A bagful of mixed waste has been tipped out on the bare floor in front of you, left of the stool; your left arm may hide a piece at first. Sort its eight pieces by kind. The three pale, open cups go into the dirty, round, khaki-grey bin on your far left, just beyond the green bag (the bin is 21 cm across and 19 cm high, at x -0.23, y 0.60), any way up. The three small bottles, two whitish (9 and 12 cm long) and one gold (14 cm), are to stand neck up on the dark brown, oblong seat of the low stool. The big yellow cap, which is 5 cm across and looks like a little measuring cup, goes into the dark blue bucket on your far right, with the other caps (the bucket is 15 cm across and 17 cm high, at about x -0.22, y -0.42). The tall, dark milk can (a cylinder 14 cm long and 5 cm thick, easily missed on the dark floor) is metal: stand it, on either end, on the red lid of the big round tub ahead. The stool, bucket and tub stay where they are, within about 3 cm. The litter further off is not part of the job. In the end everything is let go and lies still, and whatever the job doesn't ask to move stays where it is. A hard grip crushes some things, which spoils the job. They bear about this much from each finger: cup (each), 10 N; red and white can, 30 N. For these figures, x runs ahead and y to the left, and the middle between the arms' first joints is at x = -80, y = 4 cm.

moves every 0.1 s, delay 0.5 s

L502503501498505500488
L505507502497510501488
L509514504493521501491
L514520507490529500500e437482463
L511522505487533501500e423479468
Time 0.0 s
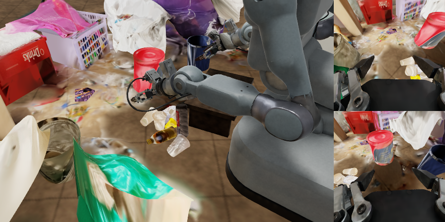C538 R540682597428559537546499589101e678623539 L475680507440558554568503573102e586626403

L515524507486535500500
L514525506485534498500
L513525506485534496500
L512524506485532495500
L510523505485529494500
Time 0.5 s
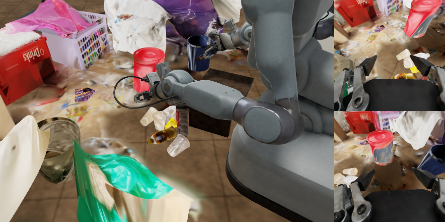C538 R540682597428559537546499589101e678623539 L481687510464566566592511539090e564620393

L507517505489521495500
L501511503492514497500
L502506501496506498500
L500502502
hold
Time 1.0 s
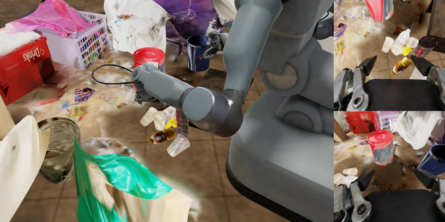C538 R540682597428559537546499589101e678623539 L491699513509584554597504478090e532614394

hold
hold
hold
L502506503
L503512506
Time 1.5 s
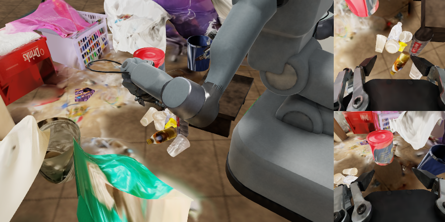C538 R540682597428559537546499589101e678623539 L491701513517587547594500466090e521614402

L506524513
L507533517
L509538519
L507538518
L506532515
L504527511
L501518506
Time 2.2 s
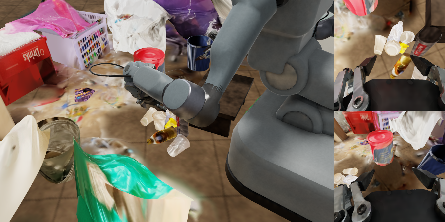C538 R540682597428559537546499589101e678623539 L492708518517586547594500466090e522617406

L501511504
L499505502500501500495
L500502502500501500495
L499501500500500500494
L500500500500500500494
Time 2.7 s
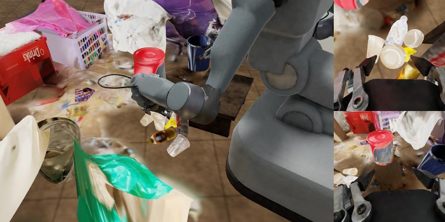C538 R540682597428559537546499589101e678623539 L496724526518586547594499466090e525625417

L500500500500500500494
L500500500500500500494
L500500500500500500494
L500500500500500500494
L500500500500500500494
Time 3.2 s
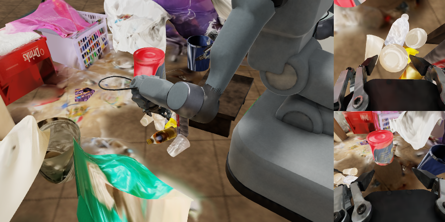C538 R540682597428559537546499589101e678623539 L496726527518586547594499466084e525625419

L500500500500500500494
L500500500500500500494
L500500500500500500494
L500500500500500500494
L500500500500500500495
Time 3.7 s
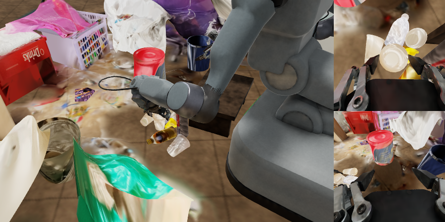C538 R540682597428559537546499589101e678623539 L496726527518586547594499466075e525625419

hold
hold
hold
L499493500
L499486499
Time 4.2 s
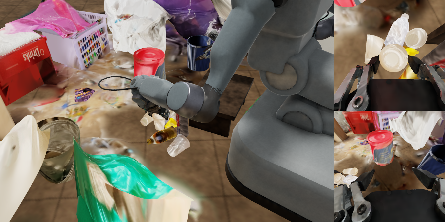C538 R540682597428559537546499589101e678623539 L496726527518586547594499466066e525625419

L495471498501500502500
L493460497501501504500
L490455497501501506500
L488455496502502506500
L490467496502502505500
L491477497501501504500
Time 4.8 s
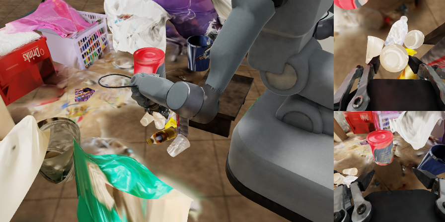C538 R540682597428559537546499589101e678623539 L496721526517587547594499466065e524624416

L498489499
L498496499
hold
hold
hold
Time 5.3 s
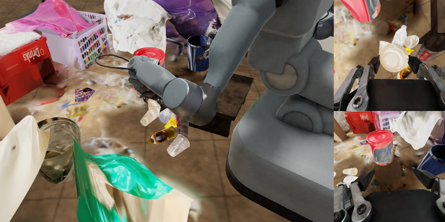C538 R540682597428559537546499589101e678623539 L491703524511587548593508464065e521618409

L494492496500500503500
L488485493501500505500
L477469487501500510500
L469458482501501513500
L463448480501501516500
L462446480501501517500
L462448479500500516500
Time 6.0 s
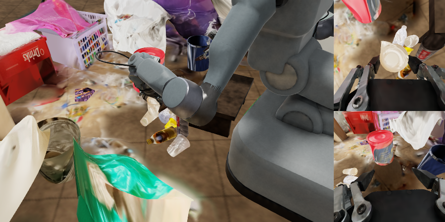C538 R540682597428559537546499589101e678623539 L489701522509587548593511464065e521616406

L460452477499498516500
L454465473497496514500
L451477470496494511500
L444490466495491509500e499494496
L439496463494489508500e499500501
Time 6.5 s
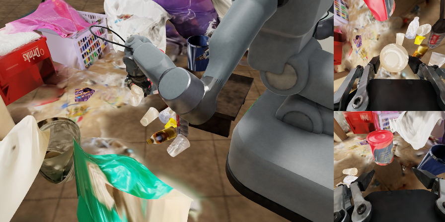C538 R540682597428559537546499589101e678623539 L472679512487587548587533463065e518604394

L440501462494488507500
L439499462494488507500
L438499462494488506500
L440501463494488505500
L442504464495488505500
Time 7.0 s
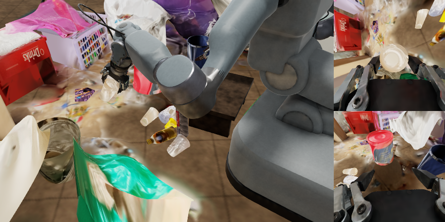C538 R540682597428559537546499589101e678623539 L447666496464585539581549469065e516594388

L444506465495488504500e492514520
L454519474496491503500e494520524
L463529485498493502500
L474543492499496500500
L481551498
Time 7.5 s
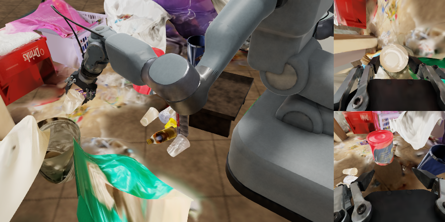C538 R540682597428559537546499589101e678623539 L413666475447583519581556481065e512596393

L485553499
L486550500
L488540499
L491532498
L493520498
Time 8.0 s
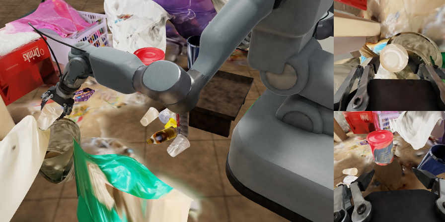C538 R540682597428559537546499589101e678623539 L397679468443581511580558486065e510604404

L497512499
L498505500
L499502501
L500500502
L500500502
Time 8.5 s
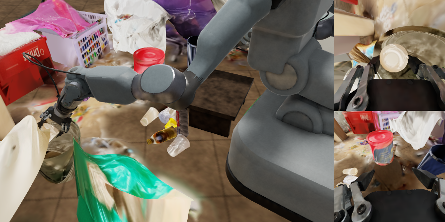C538 R540682597428559537546499589101e678623539 L391699469443582510580558486065e508611415

L500500502
hold
hold
hold
hold
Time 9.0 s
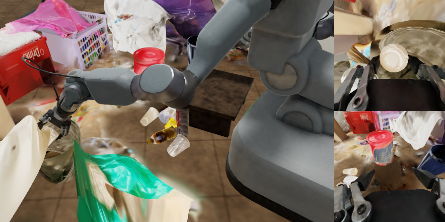C538 R540682597428559537546499589101e678623539 L390701469443582510581558486065e508612417

L500500500500500500510
L500500500500500500510
L500499500500500500508
hold
L503491500
L505483499
L509467498
L513456498
L510459500
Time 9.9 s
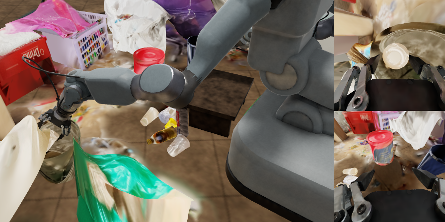C538 R540682597428559537546499589101e678623539 L390701469443582510581558486074e508611417

L508470503
L506487502
L502495500
hold
hold
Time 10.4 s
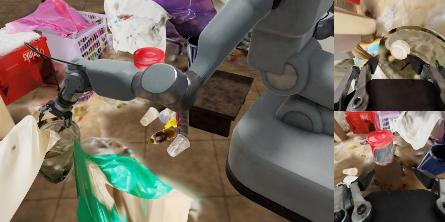C538 R540682597428559537546499589101e678623539 L394686467443582509581558486075e509608409

hold
hold
hold
hold
hold
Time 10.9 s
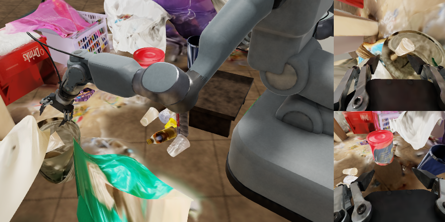C538 R540682597428559537546499589101e678623539 L396683468443582510580558486075e509605405

L508496502498505500510
L517492505496509500510
L535484510493519500507
L550480515490528500500
L559474517489533501500
L564473520489535501500
L567477520489536502500
L568481519490536503500
L572490519491536504500
L572496519492535505500
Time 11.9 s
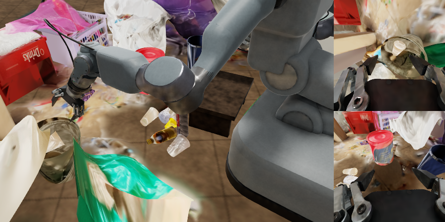C538 R540682597428559537546499589101e678623539 L411675470447583517572554457084e511595394

L576502519493536505500
L575503518493536506500
L575505516494535507500
L575505517495534507500
L571515515495534508500
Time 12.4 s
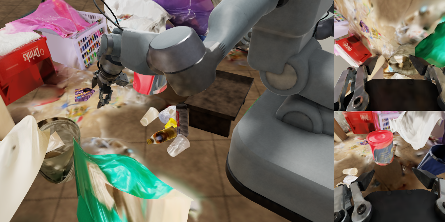C538 R540682597428559537546499589101e678623539 L445665480458584533521545413084e514571379

L567523515497534508500
L563537512497533508500
L558546510498533510500
L556551509499532511500
L554553507499531511500
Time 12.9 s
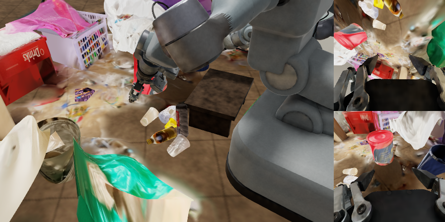C538 R540682597428559537546499589101e678623539 L479666490469583547458532415084e516562376

L551552509500528511500e516546505
L546552509500526511500e517546508
L533549513500519508500
L520546517500512505500
L506533517500505503500
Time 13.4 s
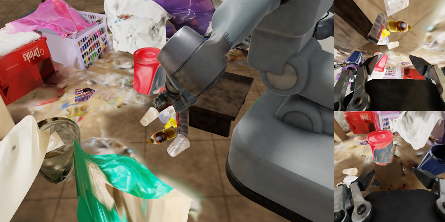C538 R540682597428559537546499589101e678623539 L507686498484579560411515457084e519576378

L500524512
L498512506
L500505501
L501502499
L501502499
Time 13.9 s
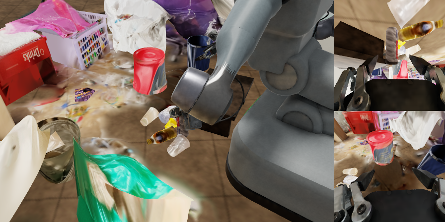C538 R540682597428559537546499589101e678623539 L521706506492576565401503485084e524595382

L501502499
hold
hold
hold
L500503503
L500507506499500500500
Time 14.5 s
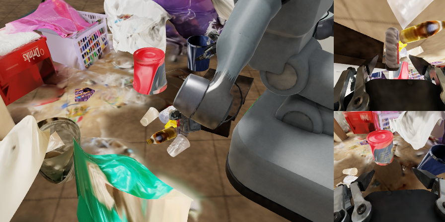C538 R540682597428559537546499589101e678623539 L520710508492576564401502485084e526601386

L499514511
L498519516
L498521516
L497521514
L497515509
L497510505
L498505503499500500460
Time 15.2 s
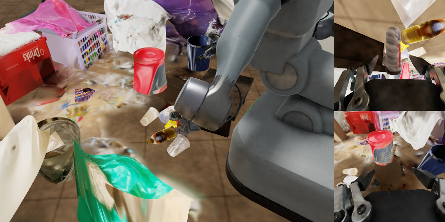C538 R540682597428559537546499589101e678623539 L520715512492577564401502485084e526605389

L500502502499500500460e495500504
L500500501500500500469e495498502
L500500500500500500488
L499500499500500500492
L499500499500500500492
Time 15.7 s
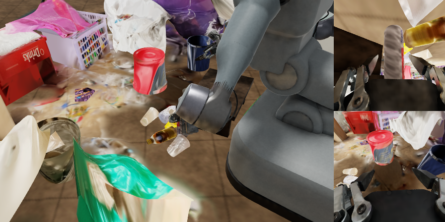C538 R540682597428559537546499589101e678623539 L519722517492577563401502485079e528611394

L496496496500500500492
L494492493
L491480490
L490470488
L489459493
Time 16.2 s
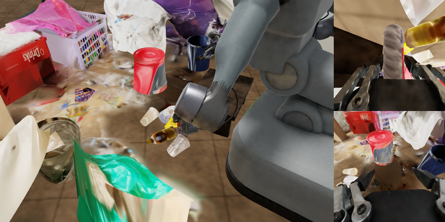C538 R540682597428559537546499589101e678623539 L520722517493577563401502485051e526611395

L490453500502501500490
L487453521504504500490
L483458536505505500490
L476461552507506500490
L475466558507507500490
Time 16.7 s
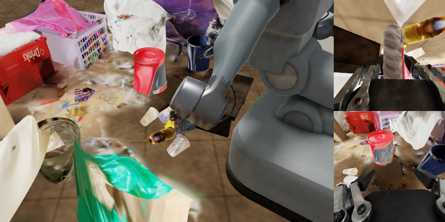C538 R540682597428559537546499589101e678623539 L515712511493578562401502485051e523604391

L470468560507507501490
L470469559507507501490
L469469558506506501490
L470469558506506501490
L471469559507506501490
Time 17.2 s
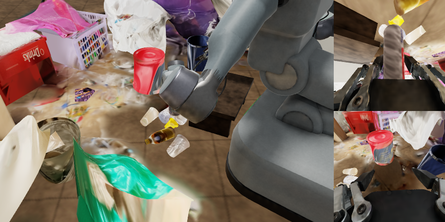C538 R540682597428559537546499589101e678623539 L509694526499573568400505494051e517601393

L471472558507506500490
L472472557506506500490
L470472556506506501490e478494552
L470471557507506501490
L470472556507506501490
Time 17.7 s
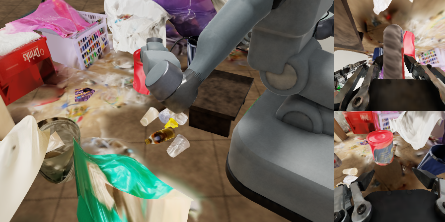C538 R540682597428559537546499589101e678623539 L496678556509565576400505507051e508608412

L475479554506504501490
L478487552504503501490
L490504545502502500490
L495515541501501500490
L501527528
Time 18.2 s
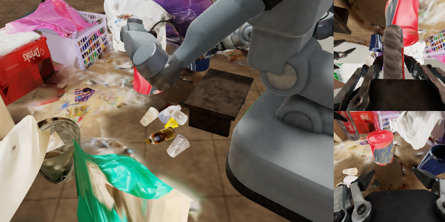C538 R540682597428559537546499589101e678623539 L484663585519555582402503521051e498608438

L502527521
L499522510
L500514504e499496509
L498506500e496495502
L498503499
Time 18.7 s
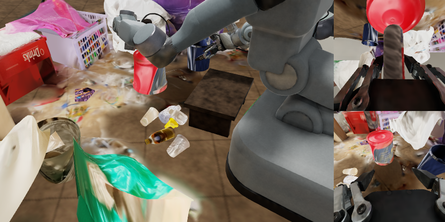C538 R540682597428559537546499589101e678623539 L479662611523549584404501526051e497606464

hold
hold
hold
hold
L500502500
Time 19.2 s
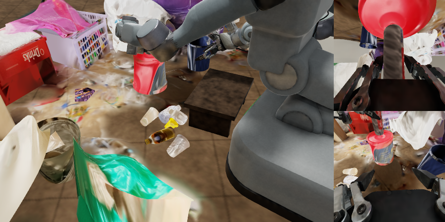C538 R540682597428559537546499589101e678623539 L480668613523550584403501526051e499605471

L500504500
L501506500
L502506501
L502507500
L502507500
L502507500
L502507500
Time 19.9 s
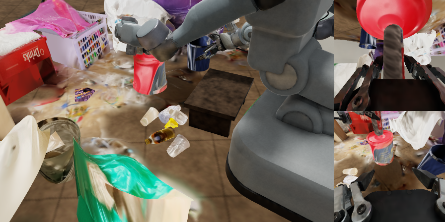C538 R540682597428559537546499589101e678623539 L479669613522550584403501525051e499605471

L501509498
L500500500500500500490
hold
hold
hold
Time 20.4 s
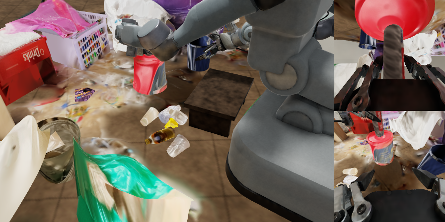C538 R540682597428559537546499589101e678623539 L479670614523549584403501526051e500606472

L500501500500500500529
L500501500500500500529
L500500500500500500522
L501500501500500500506
hold
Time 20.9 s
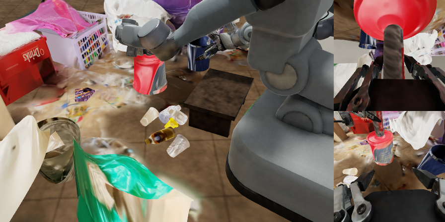C538 R540682597428559537546499589101e678623539 L479670614523549584403501526051e500606473

hold
hold
hold
hold
L498497493
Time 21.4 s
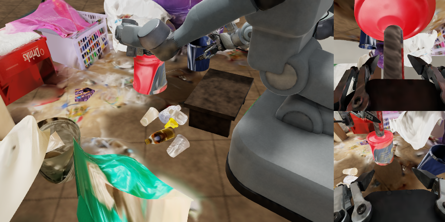C538 R540682597428559537546499589101e678623539 L479670614523549584403501526078e500606472

L496495487
L492490474
L492487465499501500500
L495494453492503503500
L501502449487505506500
L509513444479509511496
L512522439472511513500e477463484
L513523440470512514500e476456497
L511526439469512516500
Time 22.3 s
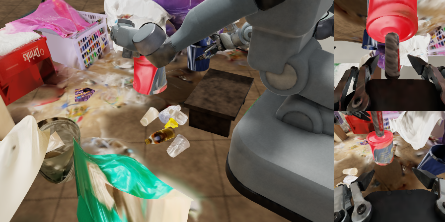C538 R540682597428559537546499589101e678623539 L475669599522554581403501526078e495603460

L510528437468511516500
L511527438468510516500
L510530444471509515500e489438550
L509534447473508514500e498417577
L493547450477506514500e508450569
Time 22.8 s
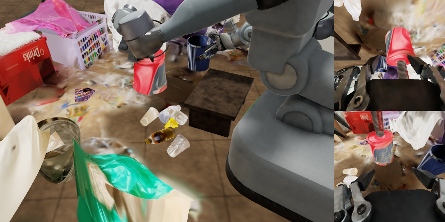C538 R540682597428559537546499589101e678623539 L478680567516590542409497542075e486587453

L484558456483503512500e516494551
L485560472492501506500
L492558487497500502500
L495543493
L496529495
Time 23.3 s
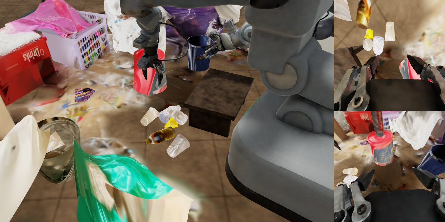C538 R540682597428559537546499589101e678623539 L486694546501600500415501553075e483571469

L495513498
L497505497
hold
hold
hold
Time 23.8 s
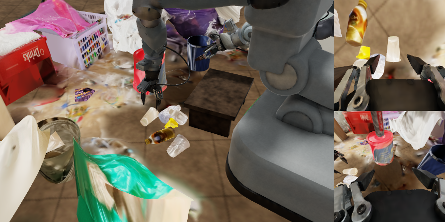C538 R540682597428559537546499589101e678623539 L483719537493599489417500555075e489578483

L499504499
L498508498
L499518497
L498525496
L498526495
L497525495
L498518496
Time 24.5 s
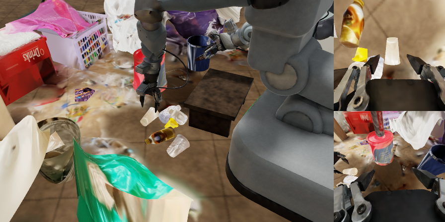C538 R540682597428559537546499589101e678623539 L481722537493599489416500555075e491581484

L499512497
L498505499500500500495
L499503499500500500495
L500501499500500500494
L501501499500500500494
